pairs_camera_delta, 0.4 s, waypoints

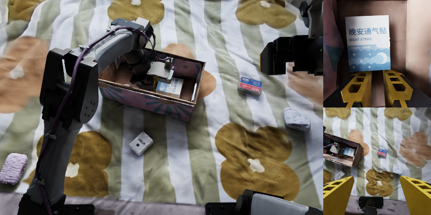R 269 -93 459, -2 -3 100, 100 -2 2, 93. L -27 -76 779, 38 55 75, -28 84 -47, 19. Camera 704, 3 -45 -89

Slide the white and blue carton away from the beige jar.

R: position x=+0 y=+0 z=+0 | L: position x=-2 y=-7 z=-5 rotation rx=+1.4 ry=-0.1 rz=-0.3 grip=-1
